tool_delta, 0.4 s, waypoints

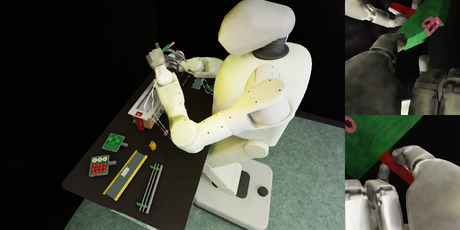R -49 558 972, -75 -65 15, 60 -76 -26, 14, tips -29 -86 195, -26 -104 196, -15 -76 100, 4 -80 92, 22 -87 79. L -62 523 895, 7 38 92, -66 -68 33, 32, tips -35 84 195, -33 123 194, -12 79 98, 5 80 91, 24 86 80. Camera 863, 0 76 65, 100 0 0

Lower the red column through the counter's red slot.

R500500500500500500486t500500500i500500500l500500500 L501499534500500500501t500500500i500499500m500500500r500500500
